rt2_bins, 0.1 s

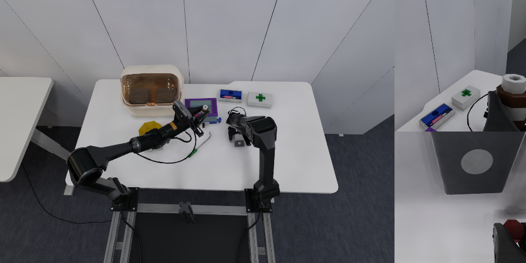R 338 -325 26, 2 -58 -81, 100 3 1, 17. L 286 -54 357, 59 -81 -5, -81 -59 -4, 26. Camera -175 -42 1079, 45 2 -89, 1 -100 -2

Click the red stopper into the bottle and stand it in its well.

0 133 138 141 136 116 123 255 128 128 128 128 128 128 255
